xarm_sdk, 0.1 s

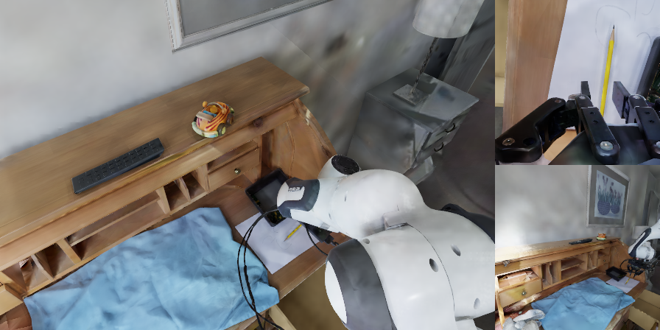R 495 -284 283, 18 0 -98, 97 18 17, 30. Camera 170 206 1171, 54 -41 -74, -61 -80 0
arm.set_servo_cartesian([494.7, -284.3, 282.9, 170.0, 1.8, 100.3])
arm.set_gripper_position(289)

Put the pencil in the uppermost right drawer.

arm.set_servo_cartesian([518.2, -293.9, 284.3, 170.1, 3.9, 97.3])
arm.set_gripper_position(291)
